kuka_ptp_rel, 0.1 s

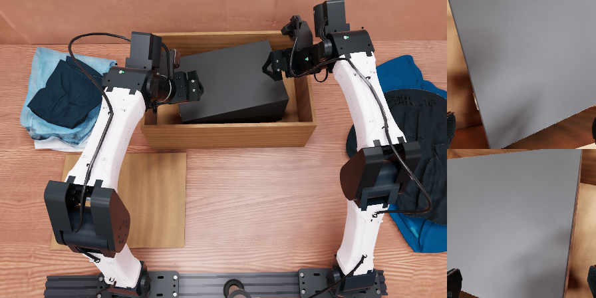R joints 8 126 126 -61 -26 -5, 520 -116 203, 38 48 -79, 38 -86 -35, 91. L joints -9 107 96 -50 17 -15, 451 131 203, 42 -36 -83, -6 -93 37, 91. Camera 22 33 902, 37 0 -93, -2 -100 -1

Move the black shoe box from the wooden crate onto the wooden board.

R: PTP_REL {A1 0.26, A2 0.99, A3 -0.87, A4 2.18, A5 0.15, A6 0.29}
L: PTP_REL {A1 0.34, A2 1.21, A3 -1.01, A4 1.94, A5 0.16, A6 0.31}
